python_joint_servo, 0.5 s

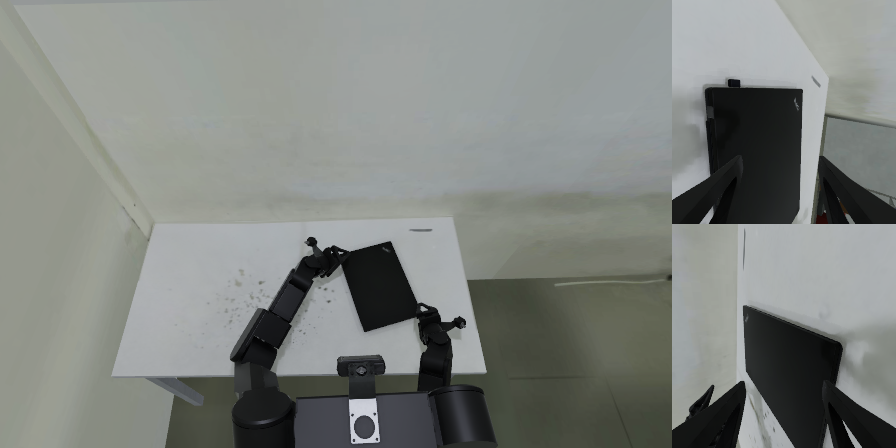R joints 7 -2 -10 -126 -61 -55 39, 366 -237 89, 84 11 -53, -51 -19 -84, 58. L joints 39 -13 -38 73 97 30 -38, 576 16 96, 47 -72 -51, 13 -51 85, 59. Camera -99 44 1322, 56 -1 -83, -3 -100 -1
right.servo_j([0.126, -0.035, -0.166, -2.205, -1.071, -0.952, 0.673])
right.gripper.move(0.058)
left.servo_j([0.689, -0.234, -0.664, 1.273, 1.693, 0.518, -0.663])
left.gripper.move(0.059)

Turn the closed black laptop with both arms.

right.servo_j([0.055, 0.108, -0.170, -2.086, -1.190, -0.827, 0.823])
right.gripper.move(0.060)
left.servo_j([0.624, -0.241, -0.651, 1.378, 1.679, 0.563, -0.593])
left.gripper.move(0.060)
